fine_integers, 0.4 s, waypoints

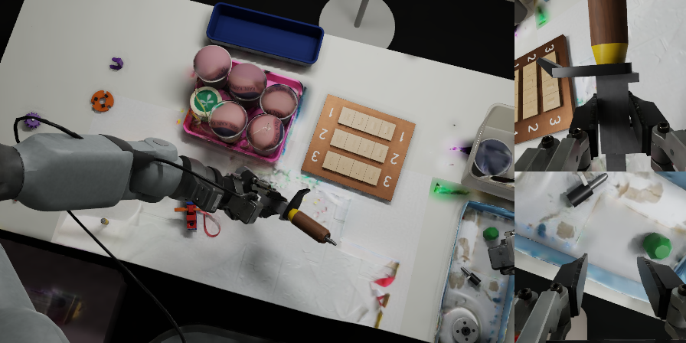R 377 -400 69, 2 -1 -100, 91 41 2, 45. L 355 55 116, 13 -70 -71, -90 22 -38, 24. Camera 142 42 1317, 22 6 -97, 26 -97 0
37685,-40002,6890,16982,26197,85,4536,35478,5476,11564,14861,-21938,10074,2399

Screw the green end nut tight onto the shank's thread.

41764,-38554,7075,10412,29208,-160,4598,35303,5126,10799,14992,-22788,9657,0
